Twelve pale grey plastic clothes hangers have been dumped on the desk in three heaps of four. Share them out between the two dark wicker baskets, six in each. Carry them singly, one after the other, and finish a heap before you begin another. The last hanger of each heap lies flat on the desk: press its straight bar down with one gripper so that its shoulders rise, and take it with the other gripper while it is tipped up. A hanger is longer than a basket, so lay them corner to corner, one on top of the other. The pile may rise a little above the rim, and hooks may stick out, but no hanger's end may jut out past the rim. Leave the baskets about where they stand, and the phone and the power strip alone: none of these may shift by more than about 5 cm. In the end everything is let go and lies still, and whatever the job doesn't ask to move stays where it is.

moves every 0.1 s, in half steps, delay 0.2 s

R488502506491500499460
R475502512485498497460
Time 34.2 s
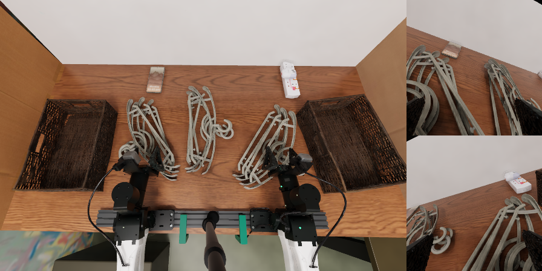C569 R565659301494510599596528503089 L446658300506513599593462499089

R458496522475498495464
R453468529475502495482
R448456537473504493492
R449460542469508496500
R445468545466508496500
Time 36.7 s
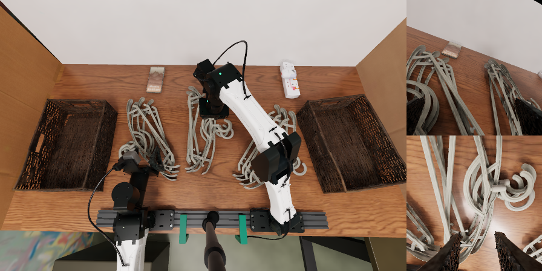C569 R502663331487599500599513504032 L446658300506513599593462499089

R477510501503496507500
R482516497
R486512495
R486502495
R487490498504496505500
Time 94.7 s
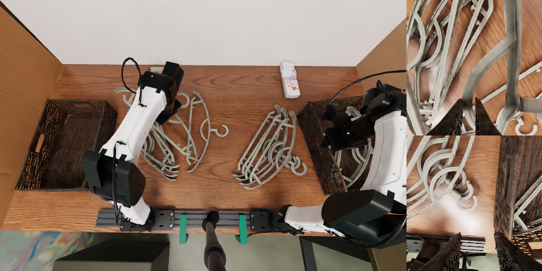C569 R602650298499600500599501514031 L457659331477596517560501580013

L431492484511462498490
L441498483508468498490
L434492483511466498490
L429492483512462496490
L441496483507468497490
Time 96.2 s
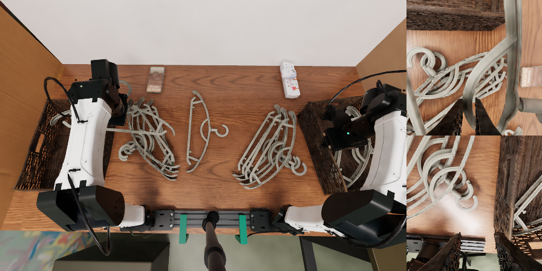C569 R602650298499600500599501514031 L417647326467591525498473596013

L444498486514468487490
L453502487511472488490
L449496489514470487490
L444488493519468486490
L453488497517474490490
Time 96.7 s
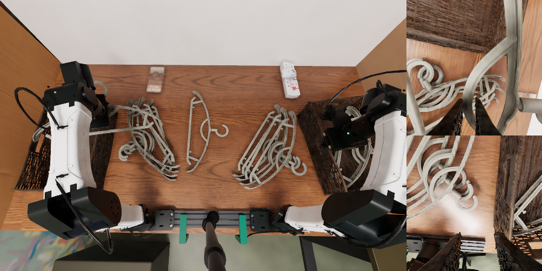C569 R602650298499600500599501514031 L406646324465590525480466592013

L447482500520472489490
L440480502522468489490
L449484504520472489490
L444488503520472489490
L439494504520470485490
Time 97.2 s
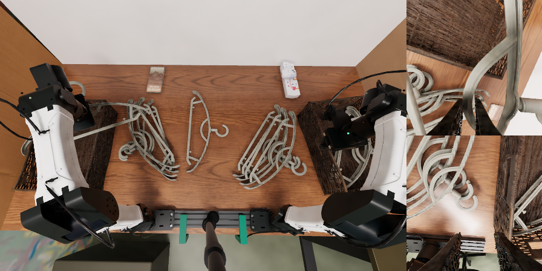C569 R602650298499600500599501514031 L392641321463588528459457580013

L448498505516474487490
L443502505517472485490
L438502506521470483490
L447504507517474485490
L442504506519474484490
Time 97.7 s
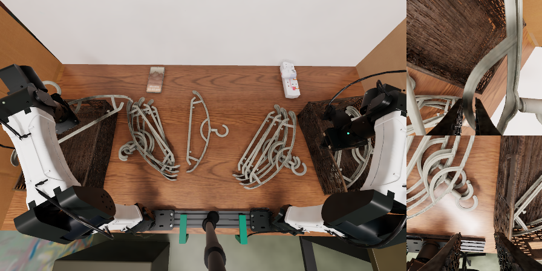C569 R602650298499600500599501514031 L382637320461587532445451567013

L441504508519474484490
L445506506517476485490
L451512505517478485490
L457514506516480484490
L457514506515482486490
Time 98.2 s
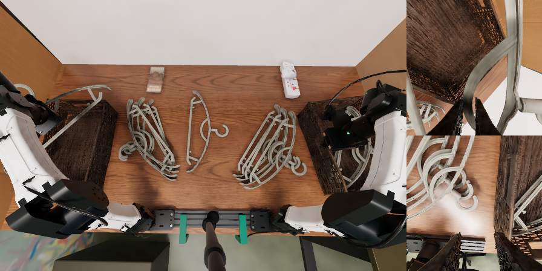C569 R602650298499600500599501514031 L369635318459585534431447549013

L463516508514486487490
L475524507510492490490
L484530509506496492490
L490536508503498492490
L493546503500498490490
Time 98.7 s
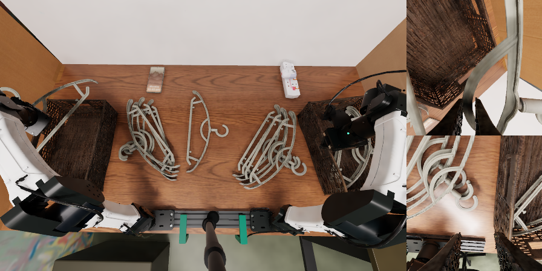C569 R602650298499600500599501514031 L363634317458583536426445539013

L497554498498500489490
L496554495498500489490
L499546497500500490490
L501536498500500490490
L503528499501500491490
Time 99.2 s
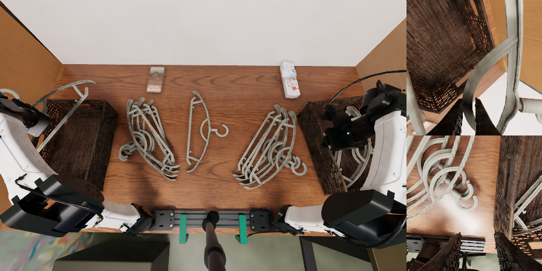C569 R602650298499600500599501514031 L361637317457583536425445537013

L503524499501500491490
L503524499501500491490
L503524499500502493490
L503520499500500493490
L503514502
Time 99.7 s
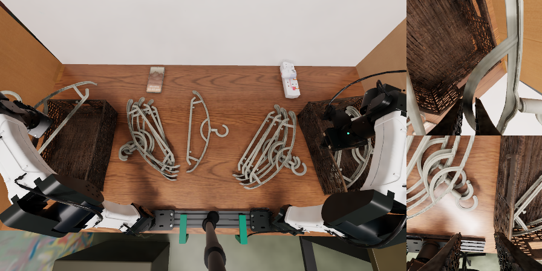C569 R602650298499600500599501514031 L361639317459583536424446537013

L501510503
L500508500
L500508500
L499508502
L499506502
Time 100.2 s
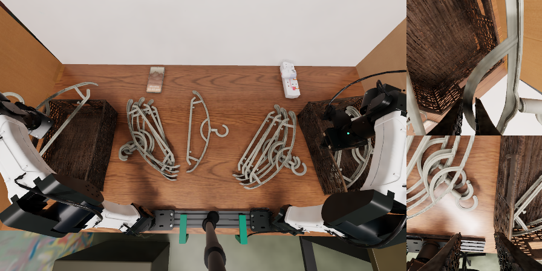C569 R602650298499600500599501514031 L361640317460584537423447537013

L499506502
L499504502
L500502500
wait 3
L491500506
L484502509
L479500512501498498490
L480488511
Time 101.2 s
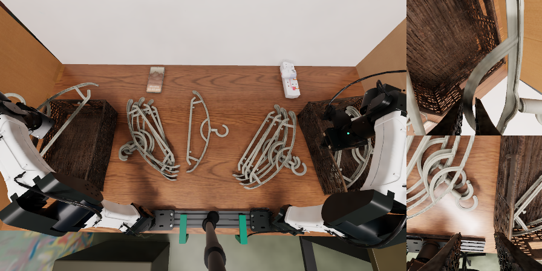C569 R602650298499600500599501514031 L361643317462585536422449538013

L481482506505498503490
L485484504505498503490
L482490505505498503490
L481492506505498503490
L484490506505500503490
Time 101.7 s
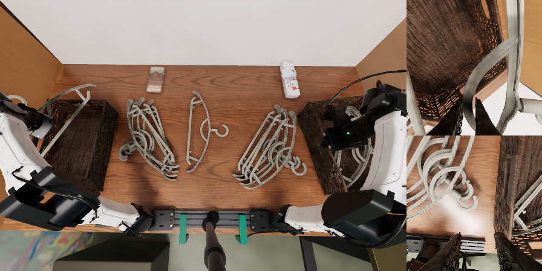C569 R602650298499600500599501514031 L358645318462586534421451537013

L489488505
L492484504
L492484504
L492484504
L492484504
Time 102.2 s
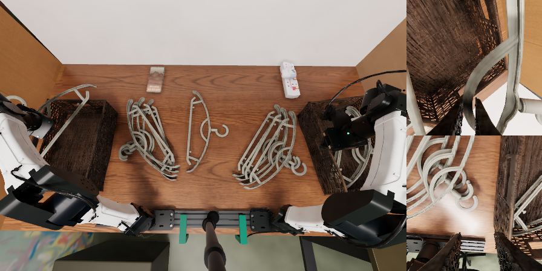C569 R602650298499600500599501514031 L357646318462586535421451536013

L492484504
L493486503
L496490502
L499496502
hold
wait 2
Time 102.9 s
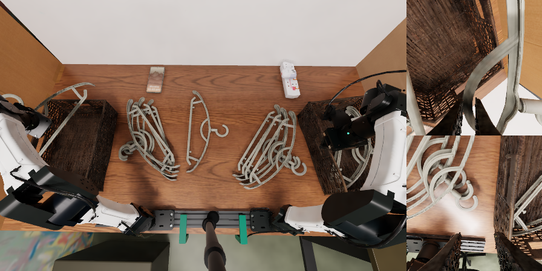C569 R602650298499600500599501514031 L356644319461585536422449535013

L495518497
L490538490502500501490
L489566480
L497588466495500494490
L498584467
L498580467
L498578467497502498490
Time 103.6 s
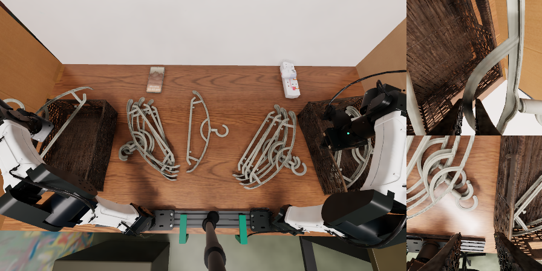C569 R602650298499600500599501514031 L351654317459583538422446533013

L498580467
L502584470492502502490
L505586475488502504490
L511590481484502506490
L514590483479502505490
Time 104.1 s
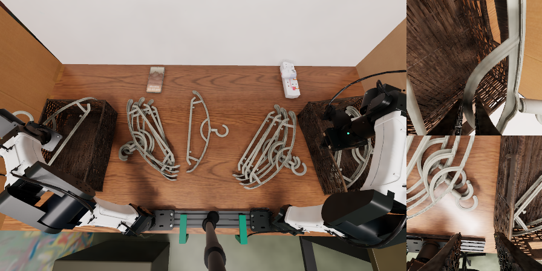C569 R602650298499600500599501514031 L349666315457581540423444531013

L517586483476500503490
L520584482474500502490
L521566488479500502490
L520556489483500503490
L521552488484500501490
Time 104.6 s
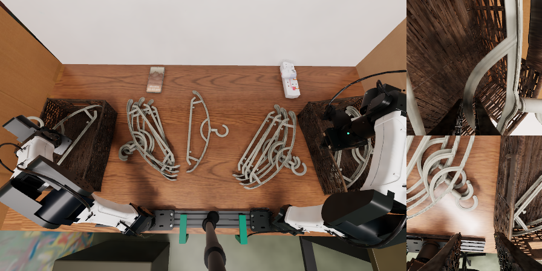C569 R602650298499600500599501514031 L348678315453581536426442535013

L520548485486500500490
L521546488486500500490
L521544488486500500490
L522546489487500498490
L524548487487500498490
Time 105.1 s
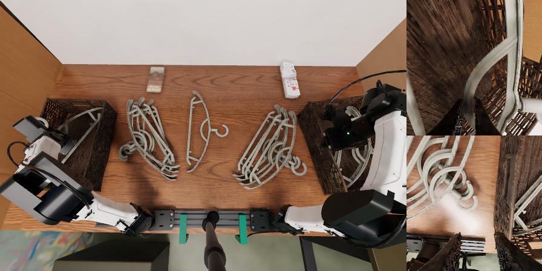C569 R602650298499600500599501514031 L348681315451580533428441536013

L521542488487500498490
L522536486488500496490
L519530486490500498490
L519528486490500498490
L519528486490500498490
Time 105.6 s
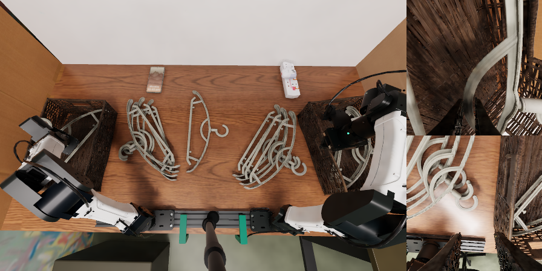C569 R602650298499600500599501514031 L349684316450581532428441537013

L520528485491500496490
L516522487492500497490
L510514492
L506510495
L502506494
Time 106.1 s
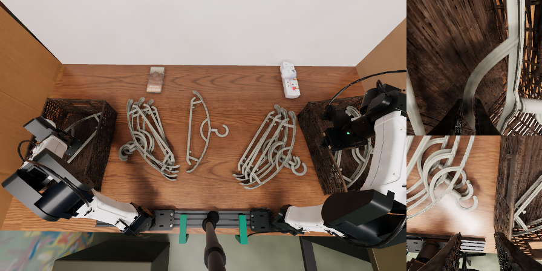C569 R602650298499600500599501514031 L351686315451582529429443540013

L502506494
L502506494
L502506497
L502504497
L504504498
L502504497
L502504497
L503504499
L503502499
hold
L501502498501498498520
L500502500501498498520
L502500501500500500515
L493488507
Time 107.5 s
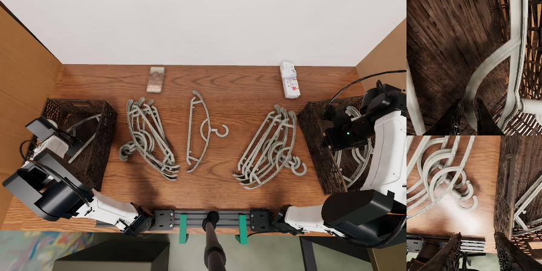C569 R602650298499600500599501514031 L352688314452583528427444540024

L493488507
L493488507
L501474503
L507462497
L516434491
L521406488
L511408495506502509500
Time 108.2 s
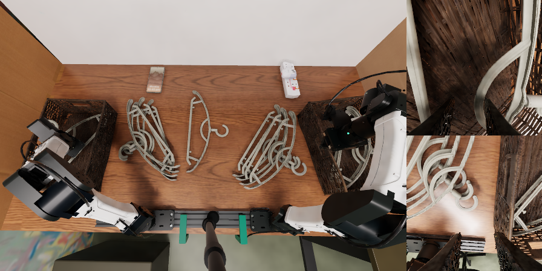C569 R602650298499600500599501514031 L354688312454585526425448540031

L507400500508502510500
L511396498504502508500
L512378501508502510500
L499382512511502515500
L514390522504512515500
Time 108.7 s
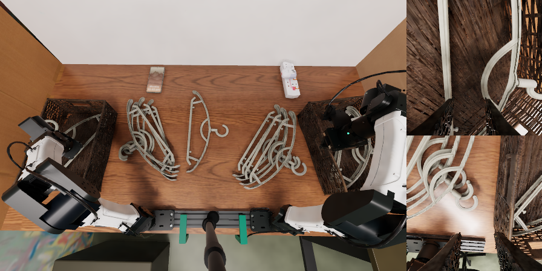C569 R602650298499600500599501514031 L359677308457587524424451542031

L536406529495522511500
L537414531493526510500
L540410537494532513500
L546410539489536512500
L536422532494530513500
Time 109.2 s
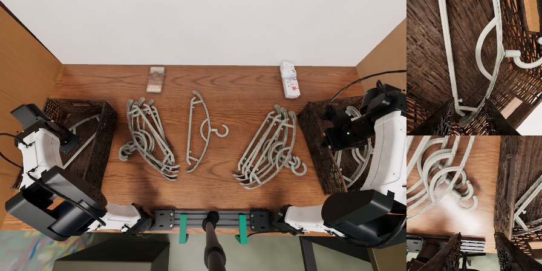C569 R602650298499600500599501514031 L367666311460589523429454553031

R479504502500500500477 L538426536494532513500
R458508508503502499477 L549430534489538509500
R459508503502502501489 L534436528495530511500
R447504507504506501500 L530444533498530510500
R434504511510508500500 L536454525493530507500
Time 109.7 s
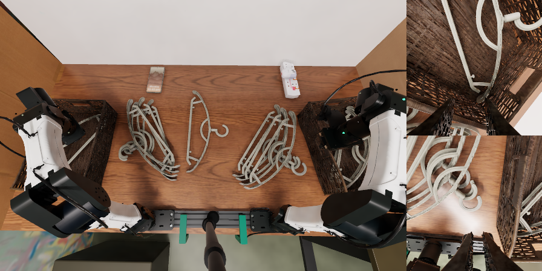C569 R598652298498600498599502516007 L378657318465591523443460572031

R422508514510506500500 L538452526491530506500
R417508511510510502500 L540456533493532507500
R414508511509512504500 L539466532491532506500
R409508512509512504500 L540472530491534503500
R434504511507512505500 L526476523495526504500
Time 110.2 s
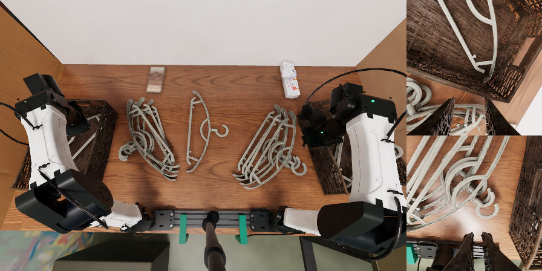C569 R585654300500600502599500516006 L386653321469592522456465583031

R435506509508514506500 L527476524495526504500
R427508510509514504500 L535474524493528503500
R410508511509510504500 L544474531493532500500
R435504506507512505500 L531476526497526501500
R437504507507514505500 L532478524497526501500
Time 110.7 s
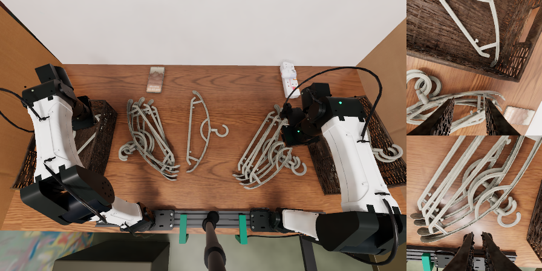C569 R568656303499600506599500515006 L395651325474595519472474592031

R430506510509514504500 L539478525496530499500
R414508511509510504500 L548478529497534498500
R439508507505512503500 L536480525499528497500
R439512507503512502500 L536482525499528497500
R433516512503512502500 L541482526497530498500
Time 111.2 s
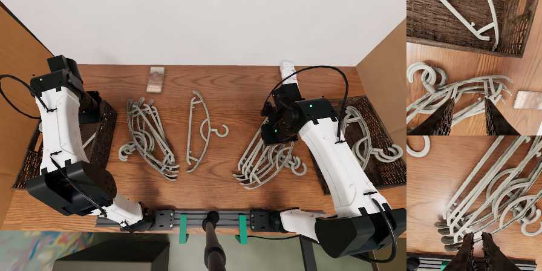C569 R553656305497599511599502512006 L402649328478596518488479597031

R417520515503510502500 L551482528495534497500
R442516513502512501500 L539484525499528497500
R440512517504512501500 L537484523501528496500
R432508524509512501500 L541484521499530494500
R413508527510510502500 L551484525499534494500
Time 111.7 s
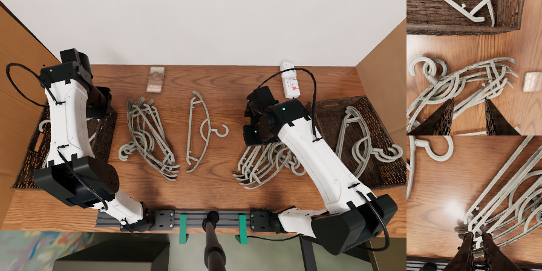C569 R541660306496599511600503509006 L409648331482597516503484599031

R438504523509510501500 L540486523501528496500
R438506523509512501500 L541486521501528496500
R431508525510512502500 L544486521499530494500
R415512528512510504500 L553486522499534494500
R438510523509510501500 L541488521502528494500
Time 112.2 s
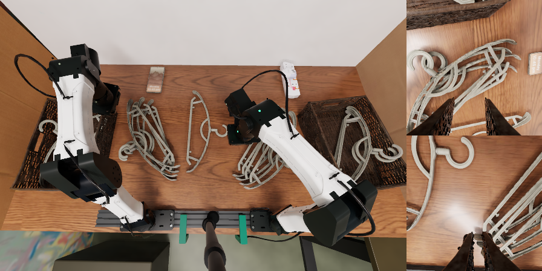C569 R528662308496599514600503508006 L416648333487598515518487598031

R438510523509510501500 L542488520502528494500
R430512527510510502500 L545488519502530494500
R413516527510508502500 L554490520500536493500
R436514519508508503500 L544490518502528494500
R436516522508510503500 L544490518502528494500
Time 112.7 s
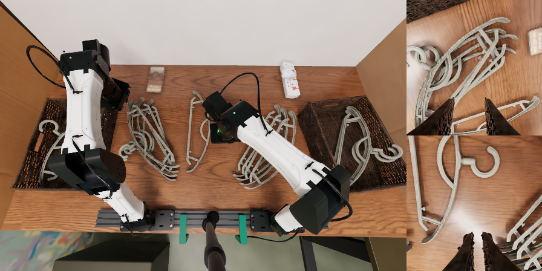C569 R512666311496598518600503506006 L425648337493599514536489593031

R431518525510510502500 L545490516501530491500
R413526527512508504500 L555492519501536491500
R437522517509506501500 L543492515503528492500
R439524518509508501500 L546492515503530492500
R432524524510508502500 L549492514503532492500
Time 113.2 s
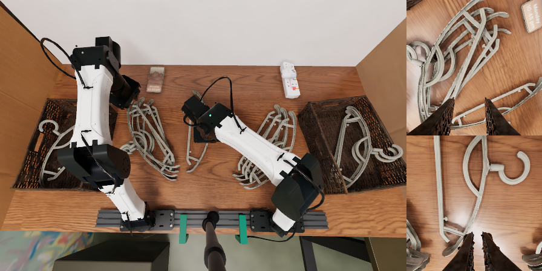C569 R498672313495598521600504504006 L433649339498599513552490585031

R419534526512508504500 L554494518504536491500
R439530518508506503500 L544494514503528492500
R441532518508508503500 L545494512502528490500
R436534522509508504500 L550492513504530491500
R424546523512508504500 L557494515505536489500
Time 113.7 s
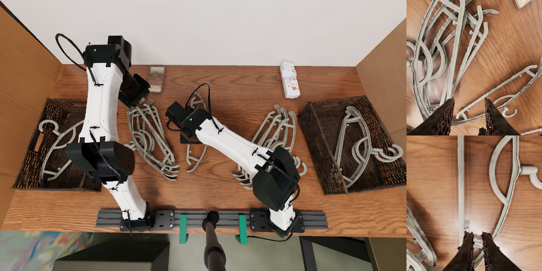C569 R487678316495597524600505501006 L440650341503599512564489576031

R445540513507506500500 L546494510504528491500
R458550512507506500500 L554496510502534490500
R461556517508506503500 L564498513504540488500
R468548514508504503500 L557498513505536489500
R482552505 L566502509506540487500
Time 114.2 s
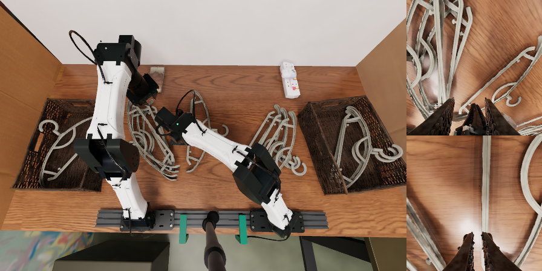C569 R477686318494596527600507500006 L448651343508599510576487564031

R491550503 L574502510507544486500
R498556499 L584506509507552483500
R506568495498502492500 L591512512508556481500
R507556493498502492500 L592514510512556479500
R505538493499502494500 L592510510515556479500
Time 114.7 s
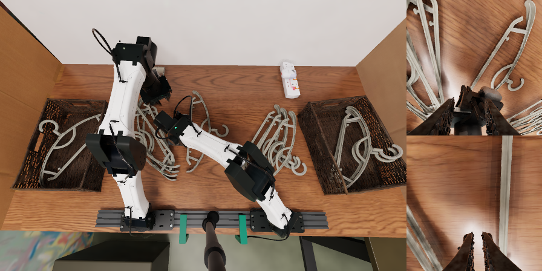C569 R473694320491595530600509499006 L463655343518598506590482539031

R503524495 L593516499512556479500
R501520498 L589522491509554480500
R501520496 L566520489504540483500
R502520497 L555520487503532485500
R503518495 L550522491505528486500
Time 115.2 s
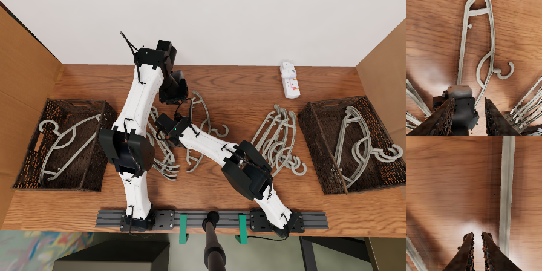C569 R474697320492595529600509499006 L477658345528596507595471509031

R502514497 L547522489504526488500
R501506498 L544512489504522488500
L537510492502516490500
L527510492501510491500
L522510493500508493500
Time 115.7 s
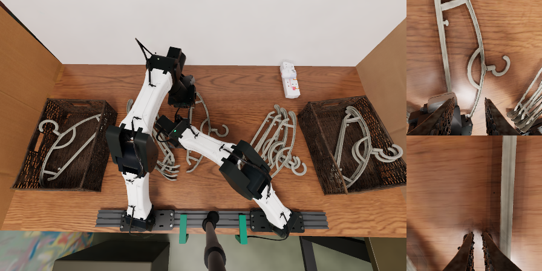C569 R474699319494595529600507498006 L485664344533594505594467494031

L519510494500506493500
L519508496500506493500
L519508494500504493500
L518504495500504493500
L515502493499504494500
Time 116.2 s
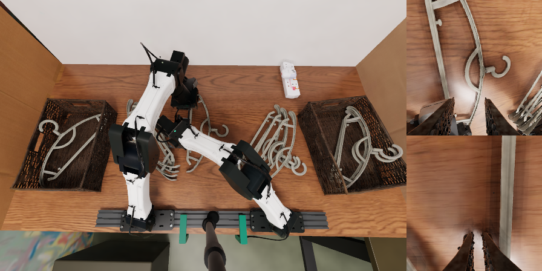C569 R474699319494595529600507498006 L487667345534594505594466493031

L513494495500504493500
L513494495500504493500
L513494495500504493500
L512492496502504494500
L512492496
L509492497
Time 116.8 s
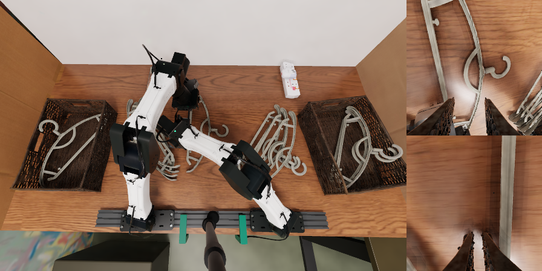C569 R474699319494595529600507498006 L488669344535594504593465492031

L504492498
L500492500
L499492502
L499492502
L499492502
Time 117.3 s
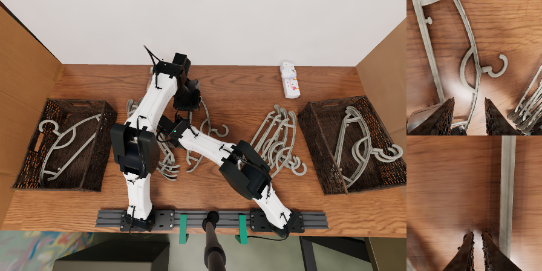C569 R474699319494595529600507498006 L489669343537593503593464491031

L499492502
L499492502
L499492502
L499492502
L500494500
L500494500
L500496500
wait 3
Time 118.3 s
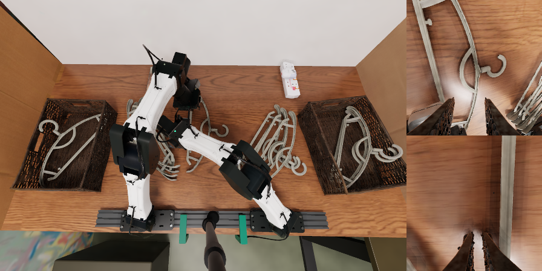C569 R474699319494595529600507498006 L489668344537593504593464491031

R517498500
R536498498
R548494497
R551494496
R549494503
R540494508
